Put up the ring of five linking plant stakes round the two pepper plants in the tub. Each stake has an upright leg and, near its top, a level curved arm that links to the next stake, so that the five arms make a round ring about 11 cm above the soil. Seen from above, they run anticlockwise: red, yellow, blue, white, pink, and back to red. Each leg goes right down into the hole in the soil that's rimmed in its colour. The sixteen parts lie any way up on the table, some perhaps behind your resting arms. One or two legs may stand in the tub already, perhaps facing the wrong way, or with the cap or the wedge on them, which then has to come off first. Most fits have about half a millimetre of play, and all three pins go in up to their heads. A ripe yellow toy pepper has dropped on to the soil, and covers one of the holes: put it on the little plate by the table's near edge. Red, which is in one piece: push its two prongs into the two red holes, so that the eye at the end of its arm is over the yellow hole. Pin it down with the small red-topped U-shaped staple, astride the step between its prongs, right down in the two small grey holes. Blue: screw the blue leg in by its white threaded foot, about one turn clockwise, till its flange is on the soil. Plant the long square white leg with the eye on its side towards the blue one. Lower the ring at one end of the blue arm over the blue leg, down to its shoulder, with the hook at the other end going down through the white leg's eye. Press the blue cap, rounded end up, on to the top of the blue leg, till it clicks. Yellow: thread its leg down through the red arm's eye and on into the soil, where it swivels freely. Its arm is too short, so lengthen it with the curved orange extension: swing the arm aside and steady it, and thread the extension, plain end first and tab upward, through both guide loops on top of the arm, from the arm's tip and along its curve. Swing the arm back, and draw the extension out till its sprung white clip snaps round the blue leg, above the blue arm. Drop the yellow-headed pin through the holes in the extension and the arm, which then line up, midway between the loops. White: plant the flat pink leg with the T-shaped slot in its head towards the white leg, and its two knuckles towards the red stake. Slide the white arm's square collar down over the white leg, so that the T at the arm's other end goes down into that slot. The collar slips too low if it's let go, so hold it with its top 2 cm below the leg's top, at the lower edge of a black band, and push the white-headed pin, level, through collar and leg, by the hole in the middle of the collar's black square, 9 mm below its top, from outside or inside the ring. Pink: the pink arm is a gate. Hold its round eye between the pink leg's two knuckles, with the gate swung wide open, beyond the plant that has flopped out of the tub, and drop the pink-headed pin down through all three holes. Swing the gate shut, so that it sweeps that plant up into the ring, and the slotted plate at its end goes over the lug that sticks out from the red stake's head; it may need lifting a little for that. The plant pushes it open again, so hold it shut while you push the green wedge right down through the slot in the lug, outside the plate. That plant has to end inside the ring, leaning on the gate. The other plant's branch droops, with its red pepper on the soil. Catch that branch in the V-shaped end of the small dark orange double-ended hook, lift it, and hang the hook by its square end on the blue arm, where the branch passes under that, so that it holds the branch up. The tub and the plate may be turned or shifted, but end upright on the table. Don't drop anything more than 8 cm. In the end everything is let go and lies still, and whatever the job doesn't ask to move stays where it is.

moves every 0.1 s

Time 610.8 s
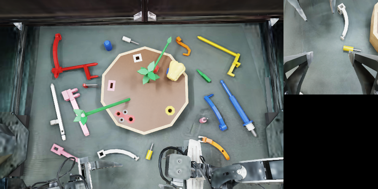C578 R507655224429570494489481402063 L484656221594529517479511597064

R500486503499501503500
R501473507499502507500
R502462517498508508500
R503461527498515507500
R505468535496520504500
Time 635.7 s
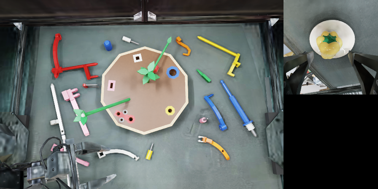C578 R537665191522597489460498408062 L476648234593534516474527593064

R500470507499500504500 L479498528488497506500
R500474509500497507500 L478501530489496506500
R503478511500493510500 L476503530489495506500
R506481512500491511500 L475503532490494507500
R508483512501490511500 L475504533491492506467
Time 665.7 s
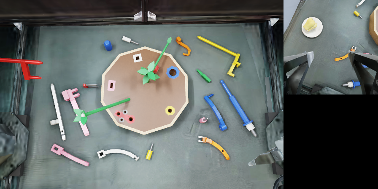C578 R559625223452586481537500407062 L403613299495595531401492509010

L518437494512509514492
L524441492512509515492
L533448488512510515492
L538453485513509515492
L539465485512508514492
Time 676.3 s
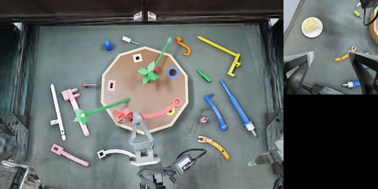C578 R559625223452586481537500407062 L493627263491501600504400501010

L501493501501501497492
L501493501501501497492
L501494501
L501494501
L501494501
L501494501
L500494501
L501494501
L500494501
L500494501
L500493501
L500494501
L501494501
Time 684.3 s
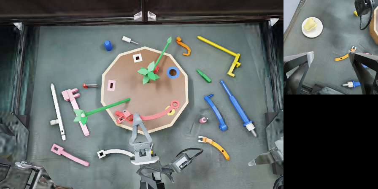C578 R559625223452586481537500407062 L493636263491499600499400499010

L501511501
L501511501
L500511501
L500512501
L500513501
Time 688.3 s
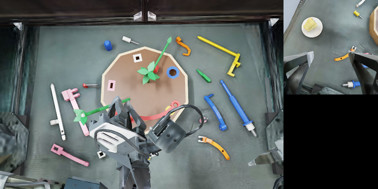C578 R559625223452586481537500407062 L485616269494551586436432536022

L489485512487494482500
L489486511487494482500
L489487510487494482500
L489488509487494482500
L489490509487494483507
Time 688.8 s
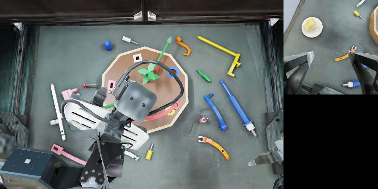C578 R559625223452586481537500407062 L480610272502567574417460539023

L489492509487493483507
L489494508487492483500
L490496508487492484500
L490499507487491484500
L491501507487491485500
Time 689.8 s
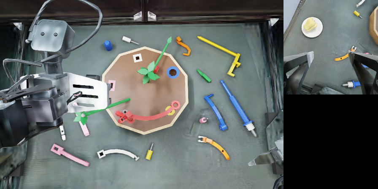C578 R559625223452586481537500407062 L470609277521585548402518511028

L493514507487487489500
L493517508487487490500
L493519508487486491500
L493520508487485492500
L494521507487485492500
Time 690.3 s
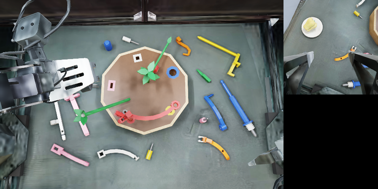C578 R559625223452586481537500407062 L465616279525590536407533483028

L493524508487485493500
L493525509487484493500
L493526509487483494500
L492527509488483495500
L491529509488483496500
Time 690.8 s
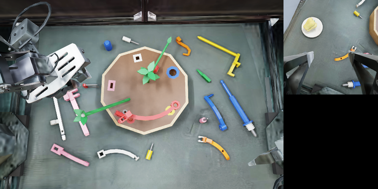C578 R559625223452586481537500407062 L461625282527593525420536453028

L491529509488482496500
L491529509488482496500
L491528509488482496500
L491528508488482496500
L490528508488481497500
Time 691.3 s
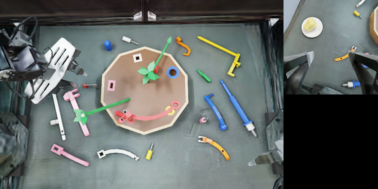C578 R559625223452586481537500407062 L456636286528595517440531426028

L490529508488481497500
L490529508488481497500
L490530508488481498500
L490530507488481498500
L489531507488481499500
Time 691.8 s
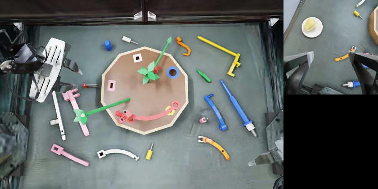C578 R559625223452586481537500407062 L451646288529595510467520408028

L489530507488480499500
L490530506489481499500
L492529505490483500500
L493525504491487501500
L496522503493491502500
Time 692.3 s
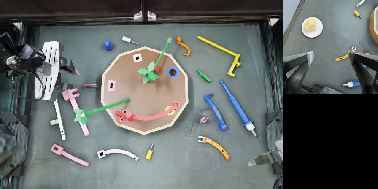C578 R559625223452586481537500407062 L447655290528596505492507401028

L498520502494494502500
L499518501495496502500
L498516500495497502500
L498515500495497502500
L498515501496497502500
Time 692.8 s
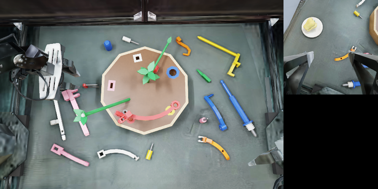C578 R559625223452586481537500407062 L447660291527596501497502400028

L499515501496497502500
L499513500496498502500
L499510500497498502500
L499507501
L500506501
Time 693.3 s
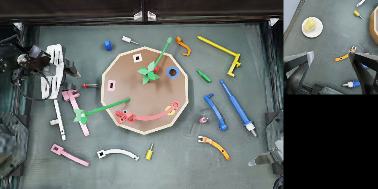C578 R559625223452586481537500407062 L447662291526597500500500400028

L500506501
L500506501
L500506501
L500506501
L500505501
L499506500
L500505501
L500505501
L500505501
L500505501
L500505501
L500504501
L501502501
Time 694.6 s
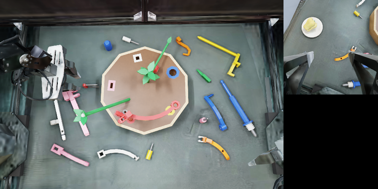C578 R559625223452586481537500407062 L446663291525597498500498400028

hold
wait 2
L501504501
L502506501
L502507501
L501508500
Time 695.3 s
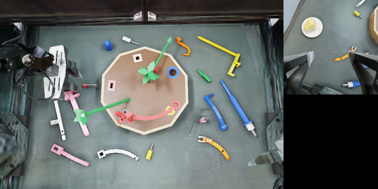C578 R559625223452586481537500407062 L447665291525597499501498400028

L501509499
L501510497
L501511497
L500511497
L500509496
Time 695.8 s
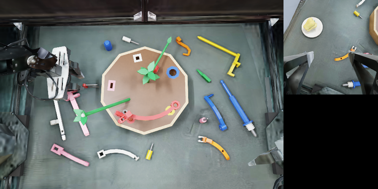C578 R559625223452586481537500407062 L448668292525597499502499400028

L501508496
L500508496
L501508496
L501507495
L501507495
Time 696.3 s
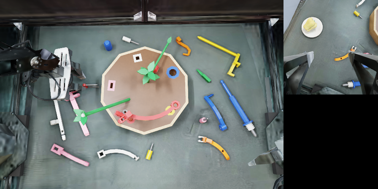C578 R559625223452586481537500407062 L448671292525597499502499400028

L501508495
L501508494
L500506494
L500503495
L500502496
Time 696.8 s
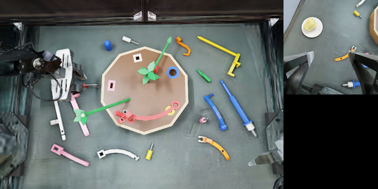C578 R559625223452586481537500407062 L449672292525597499502499400028

L500502496
L499502495
L499501495
L499502495
L500501496
L499501495
L500501496
L499501495
L500501496
L500501496
L500501496
L499502495
L499501495
L500501496
L499501497
L499501497
L500500497
L499500497
L499501497
L500501497
L500500497
L500500497
L500501497
L500501497
L500500498
L500500497
L499501497
L500500497
L500500497
L500500498
L500500498
L500500498
L500500498
L500500498
L500500498
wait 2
L500500499500501500472
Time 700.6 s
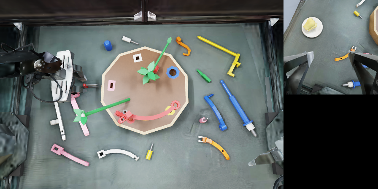C578 R559625223452586481537500407062 L449673291525597499501498400022

L499500500500501500472
L500500500500500500485
L500500500500500500494
L500500500500500500494
L500500500500500500494
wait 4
L499491500
L498483500
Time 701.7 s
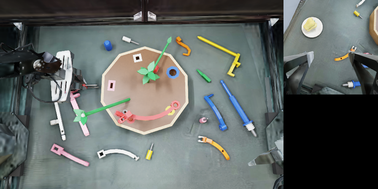C578 R559625223452586481537500407062 L448672290524597498500498400007

L499475501
L500473503
L502465505
L502459505
L503449506505503500494
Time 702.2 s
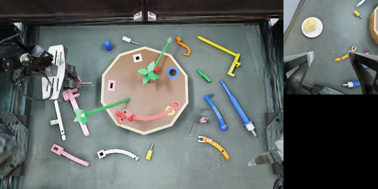C578 R559625223452586481537500407062 L447659290523597497499498400007

L502442506508506502494
L503441505512510505494
L503442504514513507494
L503446503515515508494
L502448504516514508494
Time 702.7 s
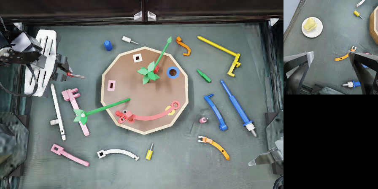C578 R559625223452586481537500407062 L447637290514599510480513403007

L503452503516514507494
L504455501516514507494
L507461497516514508494
L509464493517515508494
L512469489517515507494
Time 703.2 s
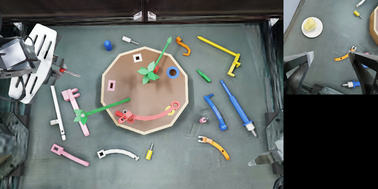C578 R559625223452586481537500407062 L449622287505595530456529415007

L513472487516515507494
L515476484516514507494
L515479482516514508494
L519483478516515508494
L521486475516514508494
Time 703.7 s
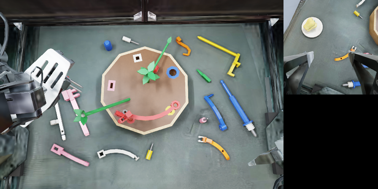C578 R559625223452586481537500407062 L454614278502587549434538435007

L522490472517514508494
L524491470517515508494
L524494469516515508494
L524496469516514508494
L523499472516514507494
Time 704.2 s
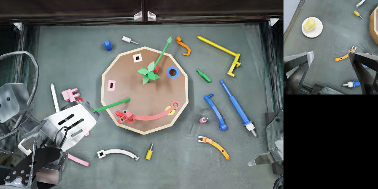C578 R559625223452586481537500407062 L463614264504574567416539462007

L522502473516514507494
L520504476516514507494
L519506478516514507494
L517510481516515508494
L514515483516515509494
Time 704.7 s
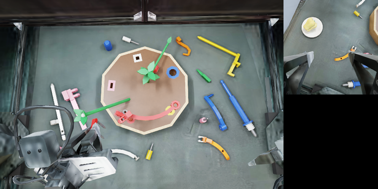C578 R559625223452586481537500407062 L471618253512559580406534490007

L511520487516515509494
L510523489516516509494
L508528494517516509494
L506533496517516509494
L505536499516515509494
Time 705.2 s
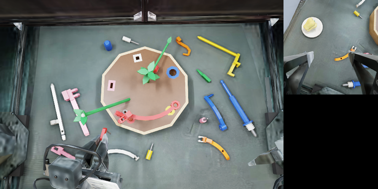C578 R559625223452586481537500407062 L473631250524542587403518518007

L505537502515515508494
L504523502511510505494
L504520504510509505494
L505520505510509505494
L505521506510510505494
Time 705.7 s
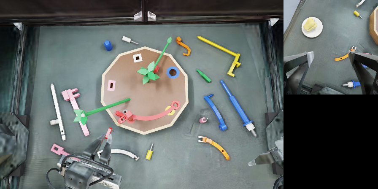C578 R559625223452586481537500407062 L474643251535531589406505535007

L505516508507507503494
L505511509504504501494
L505507510
L505506511502500500494
L504505511
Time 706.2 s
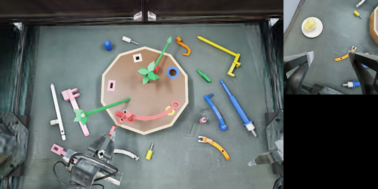C578 R559625223452586481537500407062 L476648253539528588408501540007

L504505510502500501494
L504504510
L504504511
L503502508
L501500507
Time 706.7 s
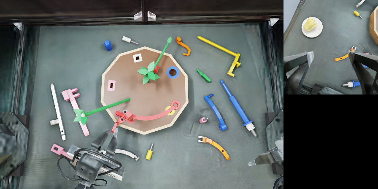C578 R559625223452586481537500407062 L477650255539528588409500541007

L501499504
L501498504
L501498504
L501498504
L501498505
L501499503
L500499502
hold
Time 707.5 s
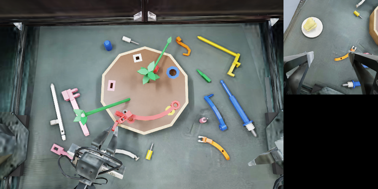C578 R559625223452586481537500407062 L477650256539527588409500541007

hold
L502500506
L504501512
L507501515501501500494
L507502515
L505502510
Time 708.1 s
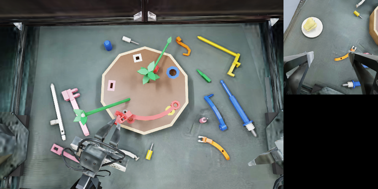C578 R559625223452586481537500407062 L479650261539526588409500541007

L505501507
L504501507
L504502508
L504502508
L502505504
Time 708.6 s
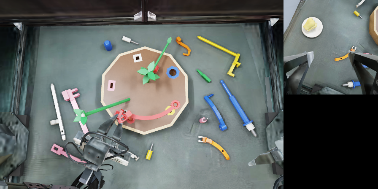C578 R559625223452586481537500407062 L481651264540526588409499541007

L502506501
L501506499
L501503499
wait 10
L501500500500500501494
L502500501
hold
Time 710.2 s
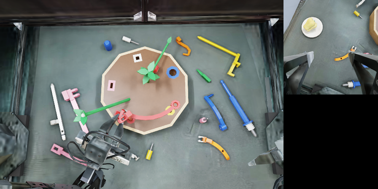C578 R559625223452586481537500407062 L481653264540526588409499542007

hold
hold
L500499502
hold
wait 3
L501500501500499500494
